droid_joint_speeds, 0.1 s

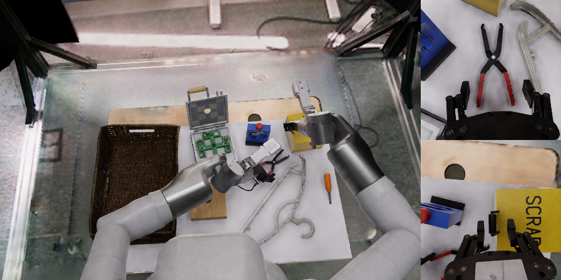R joints 43 50 -48 -89 93 56 -39, 543 -291 138, 51 4 -86, 12 -99 2, 31. L joints -46 3 78 -72 -56 43 12, 431 -190 51, 35 -54 -76, -83 -55 1, 70. Camera 14 -5 1238, 41 -1 -91, -7 -100 -2

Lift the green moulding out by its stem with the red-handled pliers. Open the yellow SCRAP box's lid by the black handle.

[0.26, 0.07, -0.36, 0.06, 0.39, -0.19, -0.17, 0.55, 0.00, 0.00, 0.00, 0.00, 0.00, 0.00, 0.00, 0.00]
